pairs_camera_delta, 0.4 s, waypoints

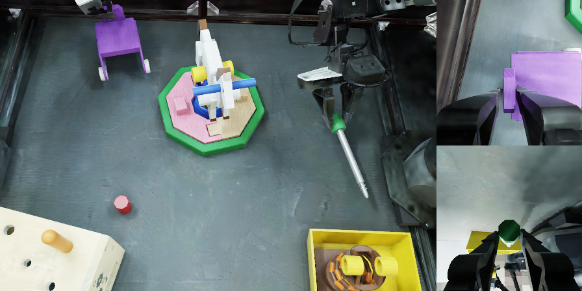R 237 -47 734, 15 91 38, 97 -22 14, 26. L -229 -281 776, 29 34 90, 25 88 -41, 12. Camera 699, 5 -44 -90

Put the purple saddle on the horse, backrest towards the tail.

R: position x=+0 y=+0 z=+0 rotation rx=-0.1 ry=+0.0 rz=-0.1 grip=-26 | L: position x=+70 y=-26 z=-134 rotation rx=+0.5 ry=+0.4 rz=+0.0 grip=-12
